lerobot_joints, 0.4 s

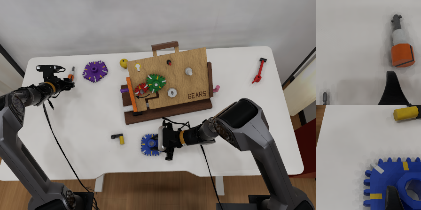R joints 38 139 -52 -56 -52 7, 230 59 23, -1 83 -56, 100 0 -2, 34. L joints 25 133 -74 65 -19 -45, 506 468 59, 69 0 -72, 0 -100 0, 45. Camera 14 -10 873, 41 6 -91, 2 -100 -6
{"right_j1.pos": 37.7, "right_j2.pos": 139.2, "right_j3.pos": -52.3, "right_j4.pos": -56.0, "right_j5.pos": -51.9, "right_j6.pos": 7.1, "right_grip.pos": 34, "left_j1.pos": 25.0, "left_j2.pos": 133.3, "left_j3.pos": -73.8, "left_j4.pos": 65.3, "left_j5.pos": -19.4, "left_j6.pos": -45.0, "left_grip.pos": 45}

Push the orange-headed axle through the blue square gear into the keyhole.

{"right_j1.pos": 38.0, "right_j2.pos": 138.6, "right_j3.pos": -52.3, "right_j4.pos": -55.3, "right_j5.pos": -51.7, "right_j6.pos": 6.8, "right_grip.pos": 0, "left_j1.pos": 25.0, "left_j2.pos": 133.3, "left_j3.pos": -73.8, "left_j4.pos": 65.3, "left_j5.pos": -19.4, "left_j6.pos": -45.0, "left_grip.pos": 45}
